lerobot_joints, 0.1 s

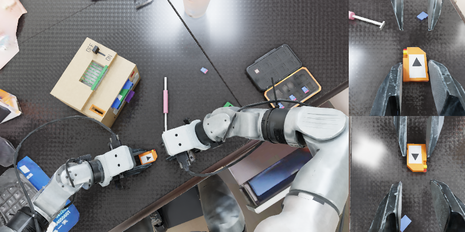R joints -56 -59 93 -1 44 -10 26, 209 -46 25, -1 76 -65, 100 0 0, 29. L joints -45 55 -76 3 -38 -6 -35, 212 10 13, -3 -84 -55, -100 2 3, 26. Camera 142 -47 720, 19 -6 -98, -35 -94 -1
{"right_j1.pos": -56.1, "right_j2.pos": -58.8, "right_j3.pos": 93.4, "right_j4.pos": -0.8, "right_j5.pos": 43.9, "right_j6.pos": -10.3, "right_j7.pos": 26.0, "right_grip.pos": 35, "left_j1.pos": -44.8, "left_j2.pos": 54.9, "left_j3.pos": -76.3, "left_j4.pos": 3.0, "left_j5.pos": -37.6, "left_j6.pos": -5.7, "left_j7.pos": -35.3, "left_grip.pos": 31}

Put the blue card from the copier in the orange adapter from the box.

{"right_j1.pos": -56.1, "right_j2.pos": -58.8, "right_j3.pos": 93.4, "right_j4.pos": -0.8, "right_j5.pos": 43.9, "right_j6.pos": -10.3, "right_j7.pos": 26.0, "right_grip.pos": 36, "left_j1.pos": -45.3, "left_j2.pos": 54.5, "left_j3.pos": -75.8, "left_j4.pos": 3.1, "left_j5.pos": -38.0, "left_j6.pos": -6.3, "left_j7.pos": -35.9, "left_grip.pos": 0}
